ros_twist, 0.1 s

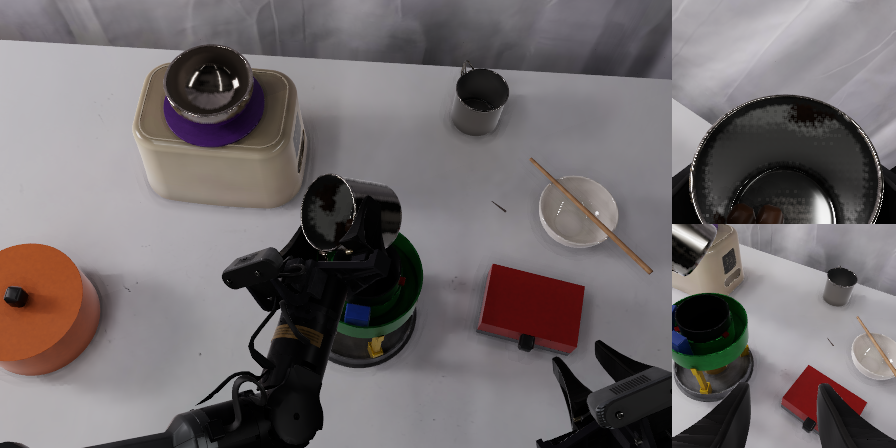R 187 -212 335, 79 33 -52, 42 -91 7, 36. L 335 25 306, 98 -19 -10, -6 -70 71, 82. Camera 5 6 981, 43 3 -90, 7 -100 0

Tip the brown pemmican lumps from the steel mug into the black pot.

right_twist: {linear: {x: 0.000, y: 0.000, z: 0.000}, angular: {x: 0.00, y: 0.00, z: 0.00}}
right_gripper: {position: 0.037}
left_twist: {linear: {x: 0.037, y: -0.134, z: -0.020}, angular: {x: -0.34, y: 0.15, z: 0.15}}
left_gripper: {position: 0.071}
